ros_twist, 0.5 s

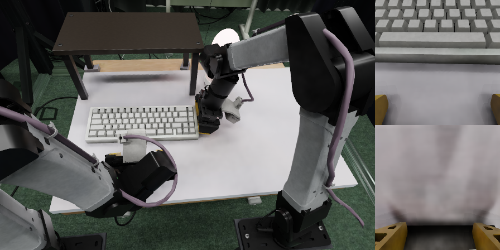R 332 -108 19, 0 25 -97, -100 4 1, 60. L 228 80 17, 84 1 -55, 1 -100 0, 93. Camera -86 13 558, 60 -12 -79, -11 -99 6

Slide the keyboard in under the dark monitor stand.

right_twist: {linear: {x: 0.000, y: -0.003, z: -0.001}, angular: {x: 0.01, y: 0.00, z: 0.00}}
right_gripper: {position: 0.060}
left_twist: {linear: {x: 0.000, y: 0.000, z: 0.000}, angular: {x: 0.00, y: 0.00, z: 0.00}}
left_gripper: {position: 0.094}
